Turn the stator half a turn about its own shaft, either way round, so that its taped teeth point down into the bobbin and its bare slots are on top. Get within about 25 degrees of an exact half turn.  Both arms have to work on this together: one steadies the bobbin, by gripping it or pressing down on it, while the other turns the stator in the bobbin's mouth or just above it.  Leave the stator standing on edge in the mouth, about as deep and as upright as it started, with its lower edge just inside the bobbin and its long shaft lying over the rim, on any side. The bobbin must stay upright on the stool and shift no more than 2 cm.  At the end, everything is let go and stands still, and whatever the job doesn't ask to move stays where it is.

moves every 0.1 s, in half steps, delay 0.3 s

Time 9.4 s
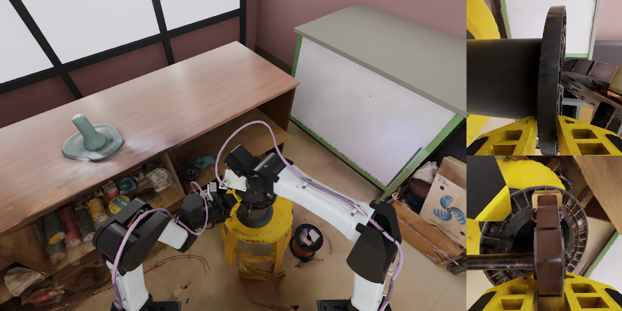C551 R508666353500589545516455588012 L499686351584518551515402510015

R540438512521516474490
R541440515522514479490
R539448516522510483490
R534456518522508488490
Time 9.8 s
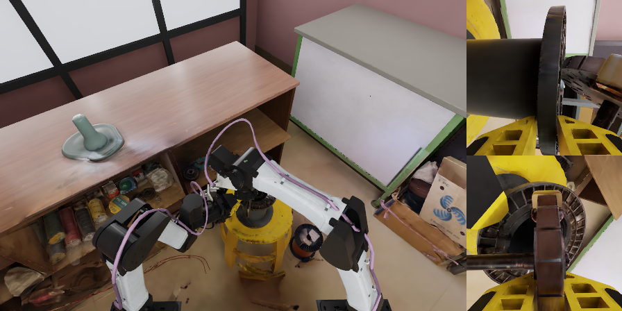C551 R507665353515589544513454588012 L499686351584518551515402510015

R529468514519506490490
R525480512516506492490
R522486509512504492490
R517484507510504496490
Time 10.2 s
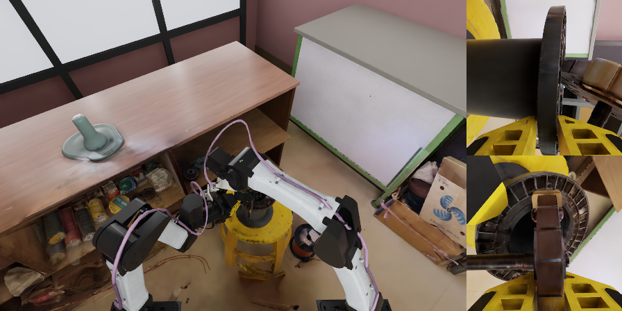C551 R508666353521588543512454588012 L499686351584518551515402510015

R508486506507502499490
R507490503
R506496502503502499490
R504500500
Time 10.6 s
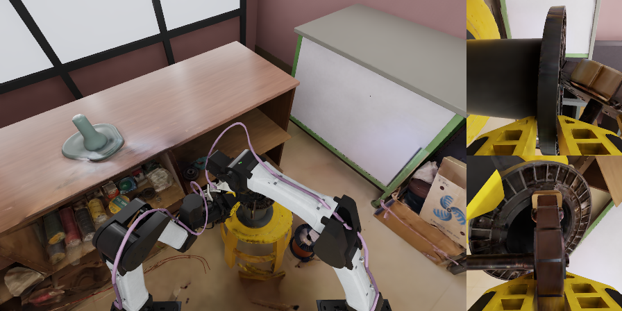C551 R510668353525587544511453587012 L499686351584518551515402510015

R503506497498500499490
R502512496
R503512497
R503510497
R503510497
R503510497
R503510497
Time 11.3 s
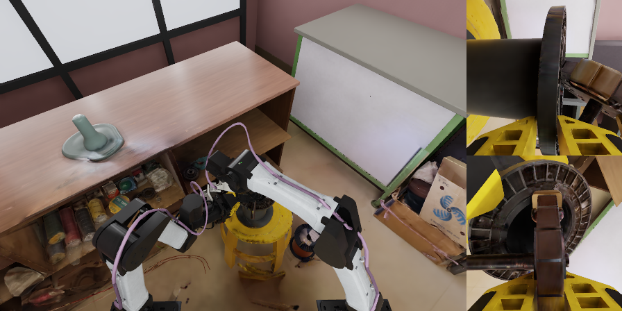C551 R510668353525587544512453587012 L499686351584518551515402510015

R502510496
R502510496
R503510497
R503510499
R501510498
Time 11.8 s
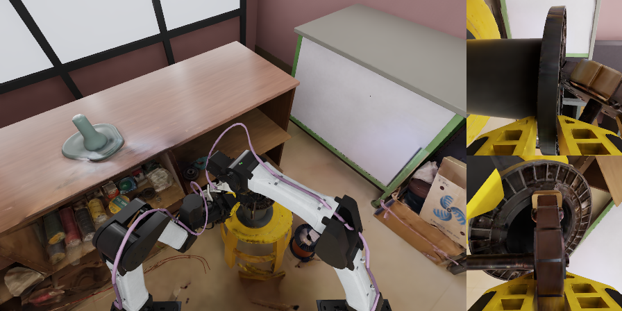C551 R510668353524587544512453587012 L499687350584518551515402510015

R501508498
R503508499
R503508499
R501508498
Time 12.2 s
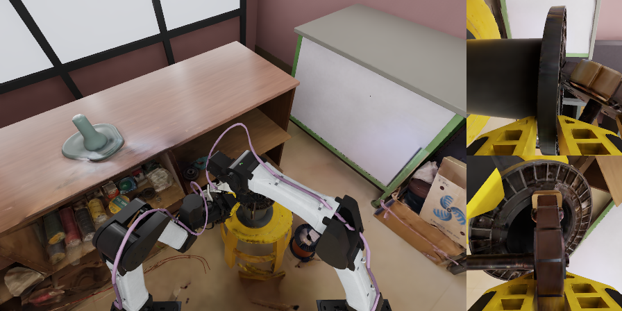C551 R510668353524587544512453587012 L499687350584518551515402510015

R501508498
R503508499
R503508499
R501508498
R501508498497500497540
R503508499497500497540
R503506497497500497529
R507494494
R507486494
R507486494
R506486496
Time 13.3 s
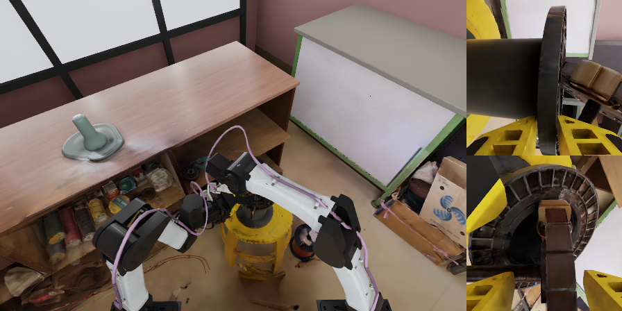C551 R509671354525587543512453588052 L499687350584518551515402510015

R505478489503492514500
R504468484509484530500
R507464483510478543500
R499454497516476556500
R490460513516474561500
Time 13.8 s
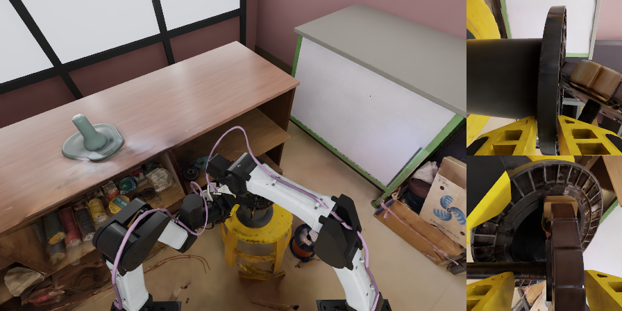C551 R511672352524587542510455589052 L499687350584518551515402510015

R490476520514472560500
R485484522515470558500
R481484520516468561500
R476478521518468561500
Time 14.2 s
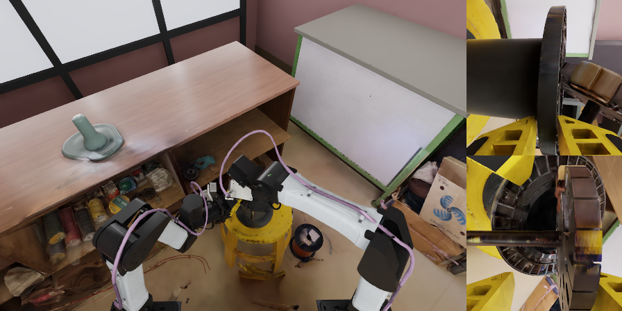C551 R515668347502589545511455588052 L499687350584518551515402510015

R476472521519468564500
R476466522521466565500
R476462521521466565500
R475460520523466566500
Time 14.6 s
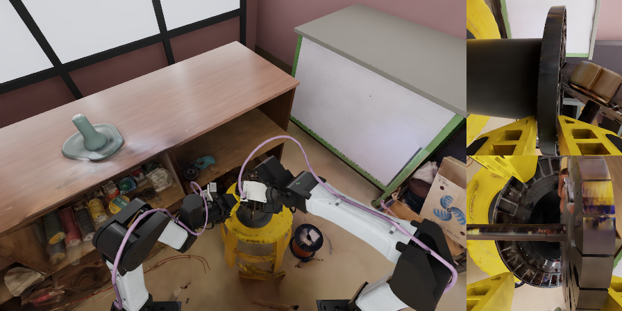C551 R519671347477586545511456589052 L499687350584518551515402510015

R473458519523464566500
R473456517524464564500
R474454515524464564500
R476454512525464564492
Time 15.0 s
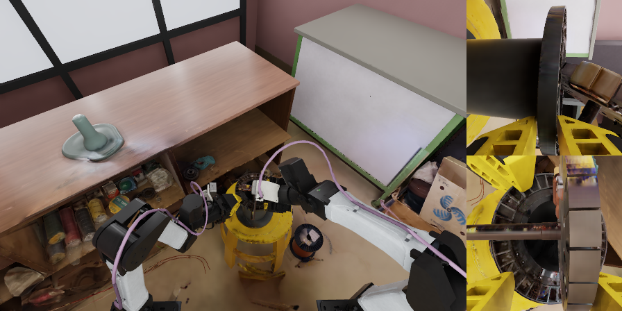C551 R520673349451575544513457589052 L499687350584518551515402510015

R477456510525462564492
R477464510524464562495
R477474508522466557500
R480476502520472547500
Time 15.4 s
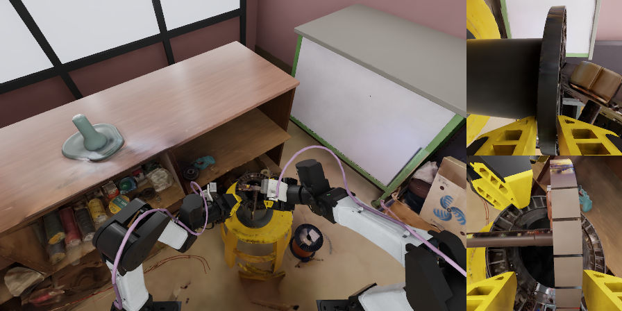C551 R521673351428557539514457589047 L499687350584518551515402510015

R484474502519474542500
R488472504520478541500
R492480503516480539500
R496484500514482534500
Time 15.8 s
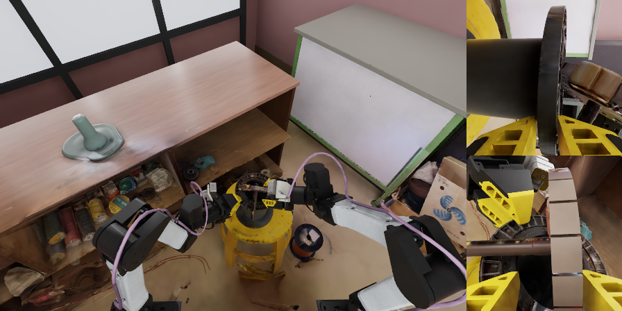C551 R519674352413538531513456589044 L499687350584518551515402510015

R496476498514486525500
R499470497514490519500
R502476496511494511500
R504484495507496509500
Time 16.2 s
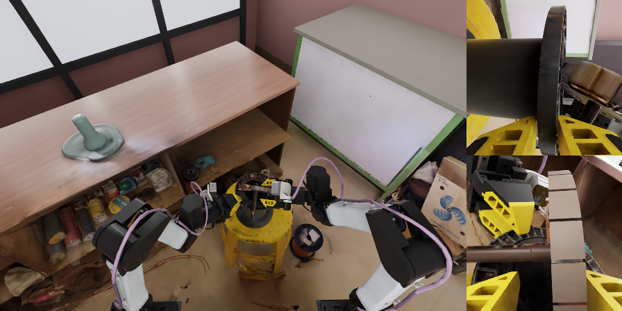C551 R517675353406523526513455589044 L499687350584518551515402510015

R504492495504498506500
R506494496
R505498498
R504498500
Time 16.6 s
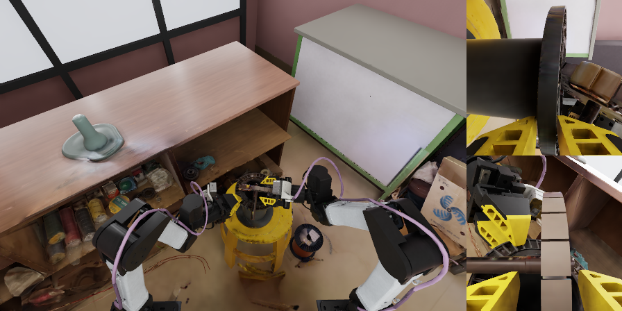C551 R517672353405518524513452587044 L499687350584518551515402510015

hold
hold
hold
hold
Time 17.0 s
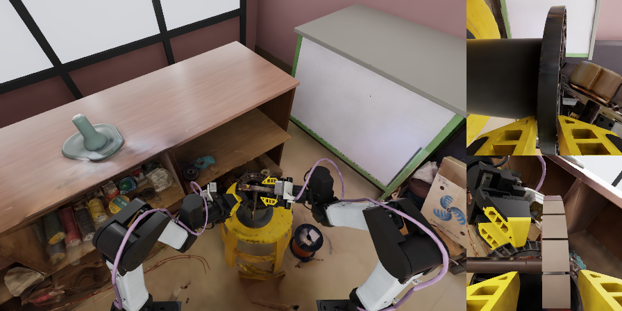C551 R517672353404516524513451586044 L499686350584518551515402510015

hold
R500502500498500499460
R500502500498500499460
R500502500498500499478
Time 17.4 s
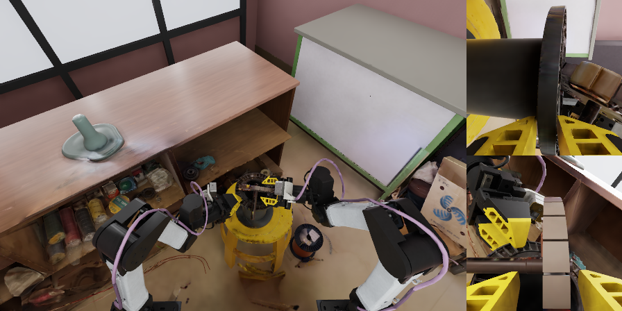C551 R517672353404515524513451586044 L499686350584518551515402510015

R498504499498500499488
R498504499499500497488
R498504499499500497488
R498482499508496501490
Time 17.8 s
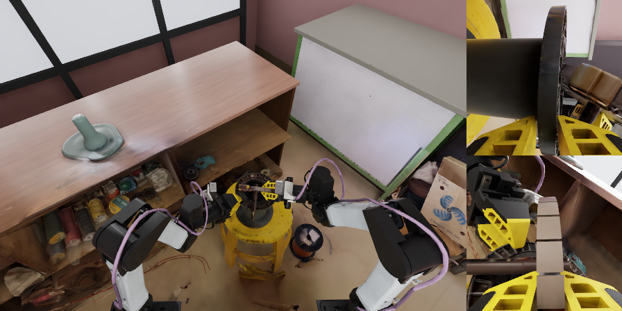C551 R518671353404515524514452586012 L499686350584518551515402510015

R496460500516494504490
R494434500520494504490
R492410499524492504490
R490400498523498496490
R487390499521502491490
R486388503523508486490
R482386506525512480490
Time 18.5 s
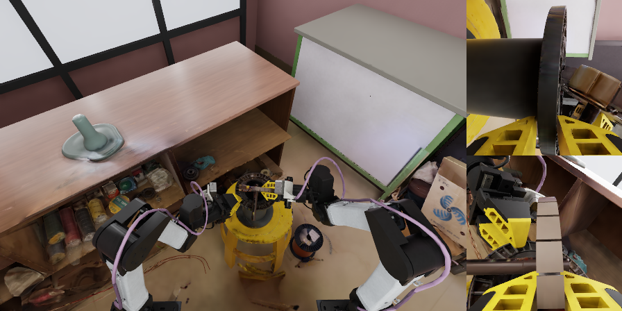C551 R518671353404518523512452587012 L500686351584518551515402510015

R480384511529514477490
R481382516530516475490
R479382520531518476490
R478382521531518476490
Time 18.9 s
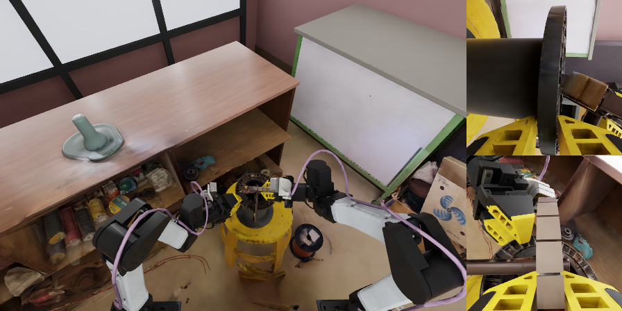C551 R517670351410534527510457590012 L500686351584518551515402511015

R478384523531520476490
R479384526531520478490
R480386528531522478490
R479386530529522477490
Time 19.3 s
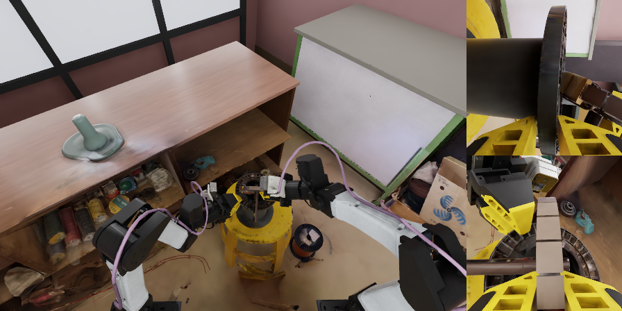C551 R516669351423555533508458590012 L500686351584518551515402511015

R479388537529524477490
R480392544528528479490
R482396549528530479490
R483398551528532479490
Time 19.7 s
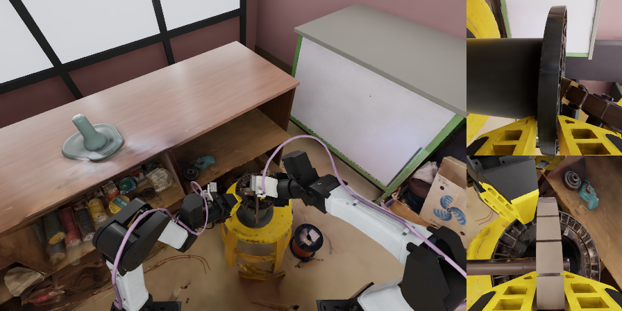C551 R515668349441572537505458591012 L500686350584518551515402510015

R486400550529532477490
R488402549530534475490
R491404548531534476490
R494406547532534474490
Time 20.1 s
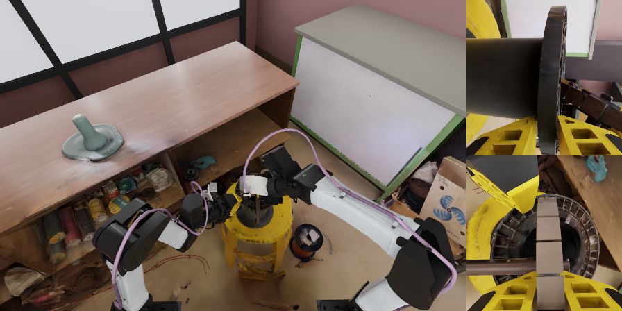C551 R514668350464585539502459591012 L500686350584518551515402510015

R496408546533534472490
R499408545532534470490
R502410542534532471490
R506412539534530471490
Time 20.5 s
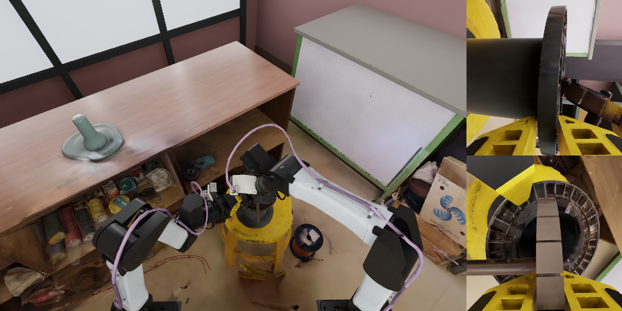C551 R512668351488591539500460592012 L500686350584518551515402510015

R512414533535526473490
R516416528533522477490
R522418526534518481490
R522422524532514485490
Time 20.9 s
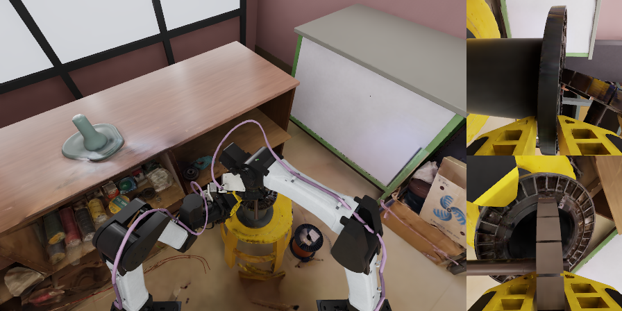C551 R510668354510591539501460592012 L500686350584518551515402510015

R519430527533512492490
R516440528535508495490
R510452523531506498490
R508464523527504498490
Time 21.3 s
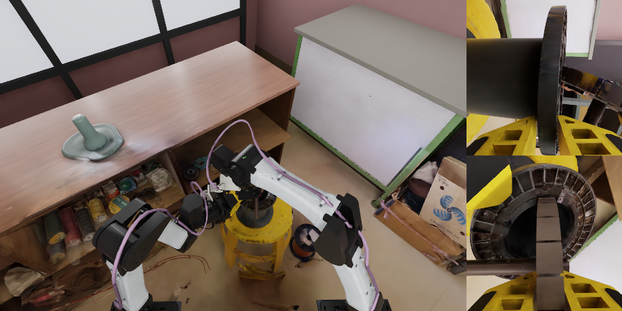C551 R510668354521590538502461592012 L500686350584518551515402510015

R506468518522504498490
R506468518519504501490
R505474515516504502490
R504480512513504501490
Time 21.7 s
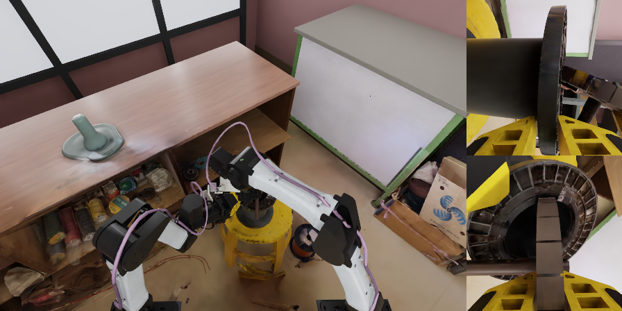C551 R510669354523589540501458591012 L500687350584518551515402510015

R502486512511502500490
R501492509508502501490
R501496507506502500490
R500502504
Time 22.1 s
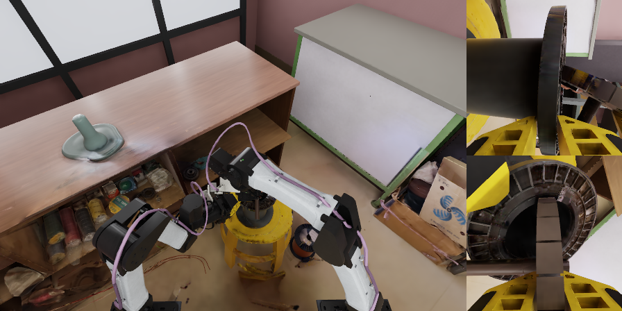C551 R510669354523588541501458591012 L500687350584518551515402510015

R498502504
R500502504
R500502506
R500502506
R498502506
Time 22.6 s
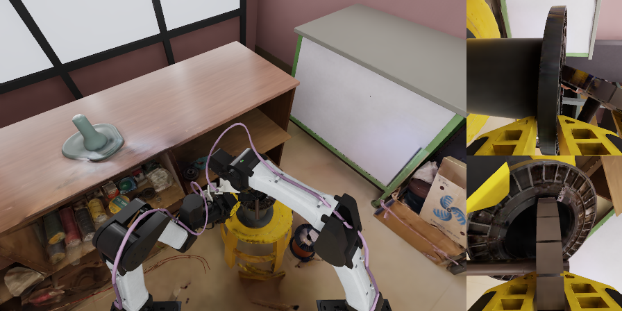C551 R510669354523588541501457590012 L500687350584518551515402510015

R498502506
R500502506
R500502506
R498500504
R498500504
R498500504
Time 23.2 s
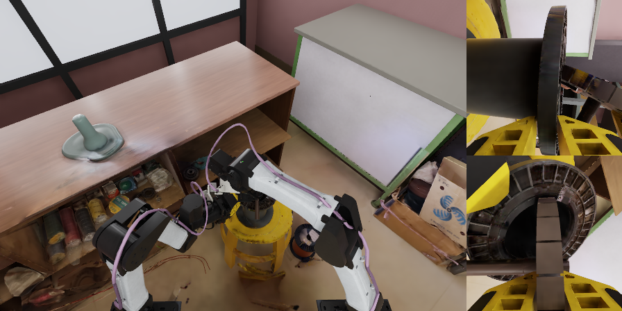C551 R510669354524588542501456590012 L500687350584518551515402510015

R498500504
R498500504
R498500504
R498500504499500502539 L500500500500500500518
R498500504499500502539 L500500500500500500518
R499500502497500501528 L500500500500500500515
R503498497 L502486505508500497500
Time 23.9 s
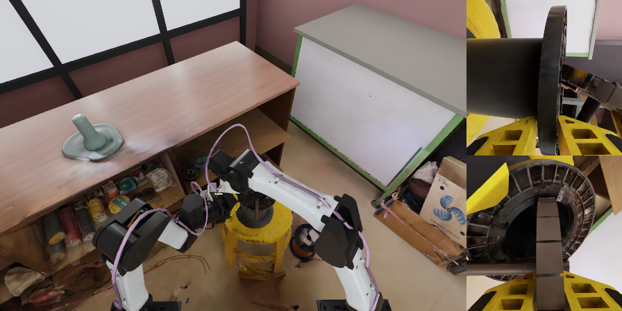C551 R510669354524587543502456590017 L500687350584518551515402510016

R504498495 L502486505508500497500
R502496494 L502486505508500497500
R502486490 L497486501507500499500
R502478490499498502500 L492484499507500499500
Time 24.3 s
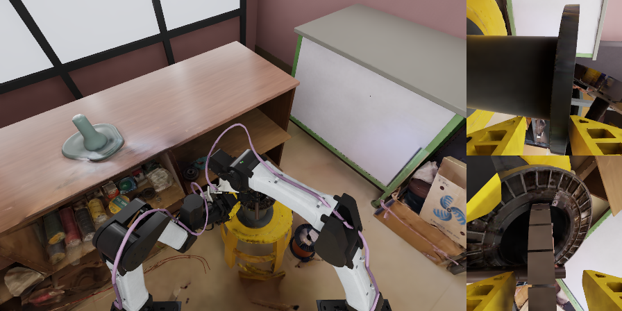C551 R509670355523587543503455589050 L499688350584521550516402514031

R503466482500496506507 L479482489507500499506
R504454474500494511507 L466478482507500499506
R505432466502490516510 L453474477507500499508
R508414460503490519506 L452468474508502497505
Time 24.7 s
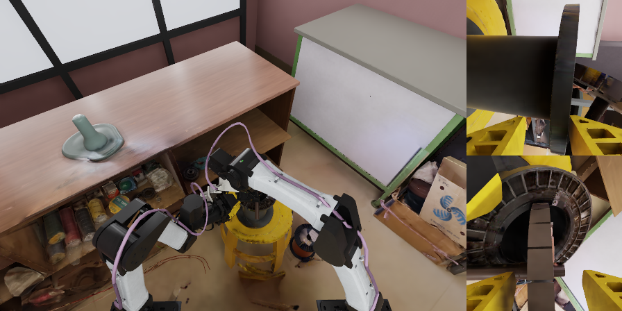C551 R509669355522588542503456590051 L499689349584521550516402514033

R508408460504490521508 L460464475510504496507
R504416458503490519506 L469458476513506495505
R502436464500490515505 L479460483513506495507
R500448468502490512500 L486464488512506496505
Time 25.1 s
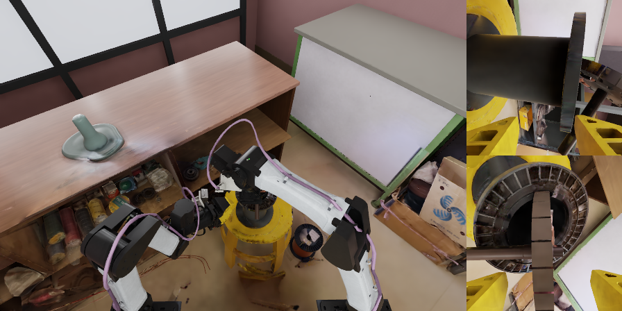C551 R510663352516589542503456590063 L491689346582523552517403517042

R497458475503492510500 L494468493512506496500
R497464481503494508500 L500470496512506496500
R498468484504496506500 L501472498512506496500
R497470486504496506500 L503472499512504496500
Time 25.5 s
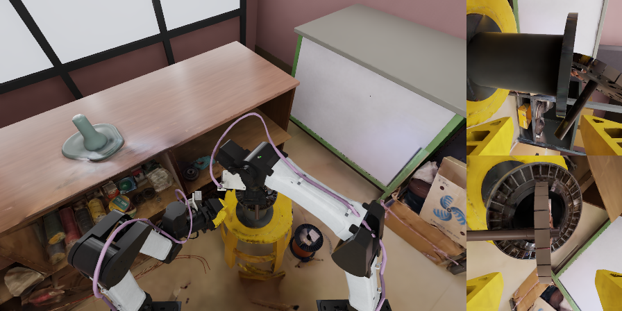C551 R511656349511590542503457590069 L487688343583522552516403516049

R496468488504496506500 L502472501512504496500
R496468488504496506500 L502472501512504496500
R497472490504496506500 L502472501512502498500
R501480492502498505500 L501478503510502497500
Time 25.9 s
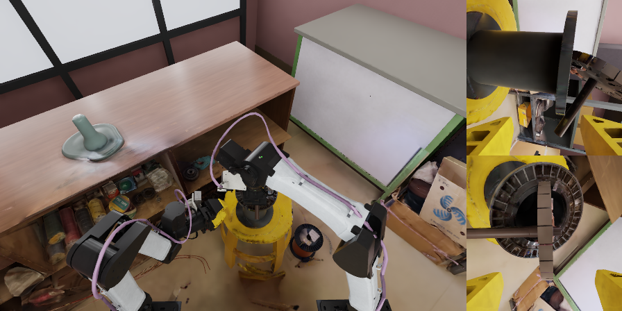C551 R511656348510590542503458591069 L487687343583522551516403516049

R502490496 L501486503507502499500
hold
R499506502
R499506502
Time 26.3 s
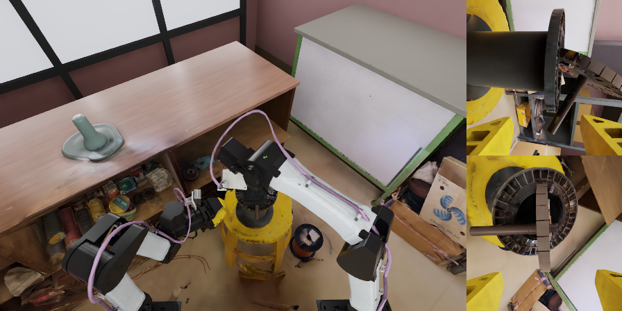C551 R511651346507590544503456590069 L487684343584519551515402512049

R499506502
R499506502
R499506502
R499506502
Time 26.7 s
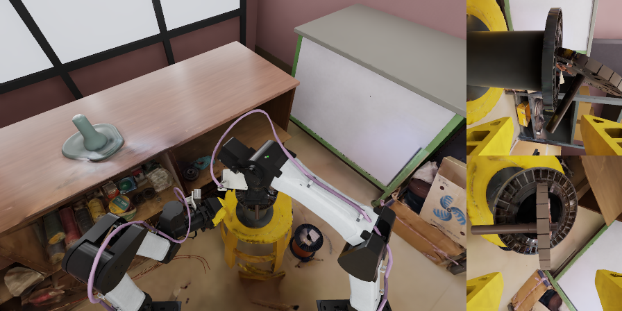C551 R511651346506590544503456590069 L487684343584518550515402511049

R499506502
R499506502
R499506502
R499506502
R499506502
R499506502
R499506502
R499504502
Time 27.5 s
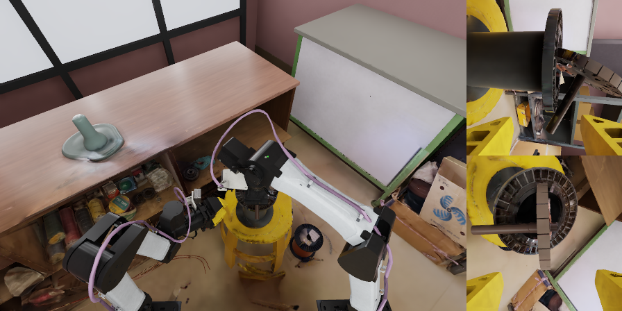C551 R511651346506590544503456590069 L487684343584518551515402511049

R499504502
R499504502
R499504502
R499504502
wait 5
